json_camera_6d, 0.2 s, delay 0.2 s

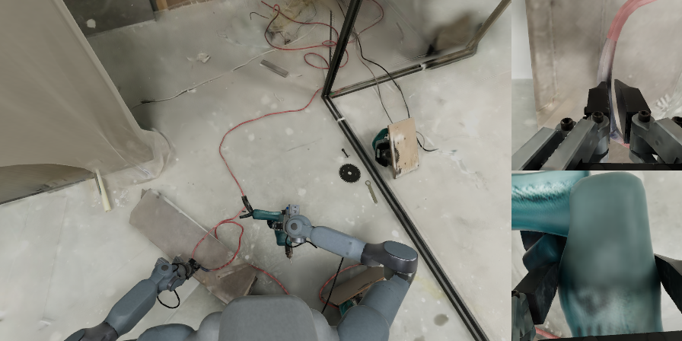R 128 270 1400, -12 19 97, 99 8 11, 75. L -265 451 1378, 28 18 94, 45 -89 3, 8. Camera 1524, 0 -45 -90
{"right": {"position": [0.128, 0.270, 1.400], "rotation": [0.054, -0.979, 0.198, 0.991, 0.077, 0.110], "gripper": 0.075}, "left": {"position": [-0.265, 0.451, 1.378], "rotation": [-0.848, -0.414, 0.330, 0.449, -0.893, 0.035], "gripper": 0.008}}

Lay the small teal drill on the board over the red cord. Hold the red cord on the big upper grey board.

{"right": {"position": [0.052, 0.288, 1.388], "rotation": [0.171, -0.967, 0.191, 0.980, 0.186, 0.065], "gripper": 0.034}, "left": {"position": [-0.266, 0.471, 1.407], "rotation": [-0.849, -0.411, 0.332, 0.449, -0.893, 0.042], "gripper": 0.000}}
